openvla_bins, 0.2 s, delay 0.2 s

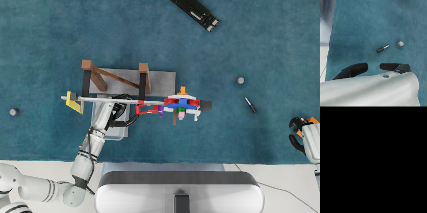R 393 75 951, -43 -15 89, -8 -98 -21, 21, tips 2 104 108, -9 122 136, -14 82 80, -29 82 69, -48 84 66. L -70 12 954, 100 -8 1, -8 -97 23, 26, tips -5 97 111, 14 118 137, 14 82 75, 29 81 63, 47 85 58. Camera 1135, 0 -19 -98

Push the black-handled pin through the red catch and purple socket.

128 128 128 128 128 128 72 128 128 128 128 128 128 128 128 128 128 128 128 128 128 128 129 126 129 129 130 137 27 128 128 128 128 128 128 128 128 128 128 128 128 128 128 128
